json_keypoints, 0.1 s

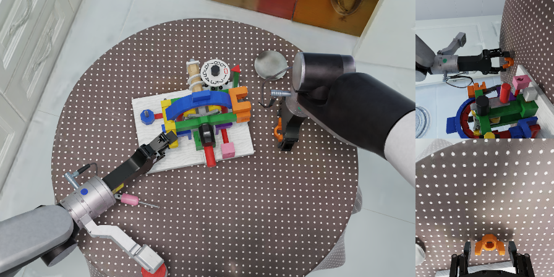R 505 -128 31, 0 10 -99, -100 -5 0, 58. L 435 82 122, 70 -70 -13, -3 15 -99, 16. Camera 123 -6 1075, 32 2 -95, 6 -100 0
{"right": {"points": [505.6, -140.4, 150.6, 544.1, -126.3, 31.3, 466.6, -130.0, 31.1]}, "left": {"points": [350.9, 165.6, 138.4, 434.5, 84.3, 104.7, 435.7, 78.8, 140.0]}}

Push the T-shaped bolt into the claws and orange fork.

{"right": {"points": [505.9, -139.9, 179.2, 543.3, -123.6, 60.2, 467.6, -127.9, 60.0]}, "left": {"points": [349.8, 163.8, 137.8, 433.4, 81.2, 111.8, 434.1, 78.2, 131.6]}}
